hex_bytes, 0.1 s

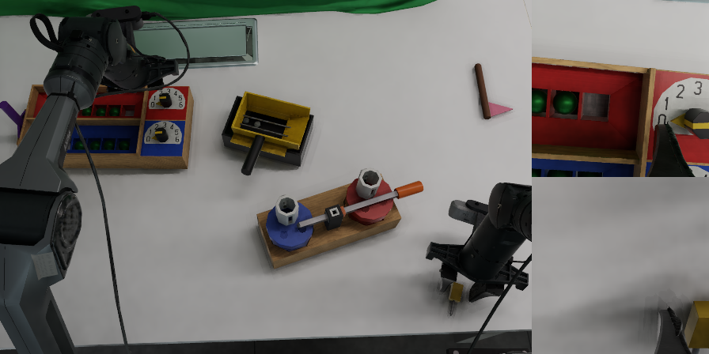R 278 841 162, -12 95 -29, 94 1 -34, 39. L -229 736 489, 5 95 32, 100 -7 6, 37. Camera 858, -3 92 39, 100 4 0

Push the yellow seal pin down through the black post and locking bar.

80080080080080080097A7DC8178637F57F47FC9EE
